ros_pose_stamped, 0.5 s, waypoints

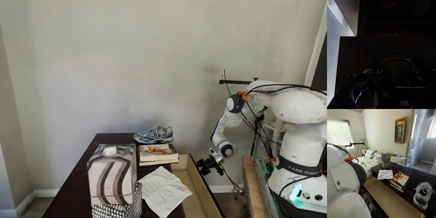R 404 -372 -238, 74 40 -54, -47 88 0, 71. Camera 282 672 507, 34 -90 -26, -93 -37 5
pose: {position: {x: 0.4035, y: -0.3716, z: -0.2380}, orientation: {x: -0.213, y: 0.852, z: 0.116, w: 0.464}}
gripper: {position: 0.0715}

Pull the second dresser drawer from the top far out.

pose: {position: {x: 0.4003, y: -0.3723, z: -0.2370}, orientation: {x: -0.219, y: 0.851, z: 0.122, w: 0.461}}
gripper: {position: 0.0315}
